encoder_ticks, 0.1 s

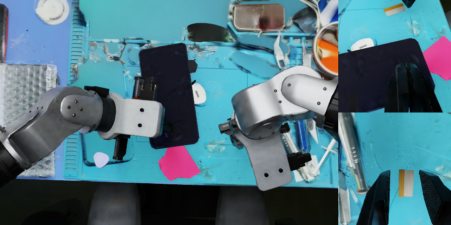R joints -65 -50 81 -9 -28 -43 71, 155 -115 23, -20 -8 -98, -31 95 -2, 31. L joints -29 53 -49 -17 -18 18 -48, 173 15 38, -10 -76 -64, -99 13 1, 0. Camera 146 1 715, 7 2 -100, 0 -100 -2
1309,1477,2971,1942,1733,1563,2859,31,1713,2653,1485,1857,1840,2249,1500,0

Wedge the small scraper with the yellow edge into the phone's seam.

1304,1478,2966,1946,1738,1555,2855,32,1713,2653,1485,1857,1840,2249,1500,0
